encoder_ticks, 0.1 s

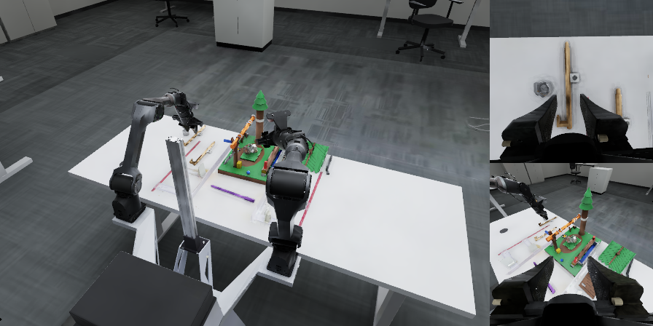R joints 9 68 -43 67 31 -80, 311 -138 278, 64 56 -53, 66 -75 0, 59. L joints 8 134 -108 -8 48 11, 541 352 56, 35 0 -94, -3 -100 -1, 40. Camera -614 -423 926, 72 31 -62, 38 -92 -1
2154,2818,1561,2810,2406,1134,59,2144,3570,823,1953,2594,2172,40

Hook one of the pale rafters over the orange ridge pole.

2153,2818,1556,2804,2407,1138,59,2140,3582,819,1957,2587,2168,39
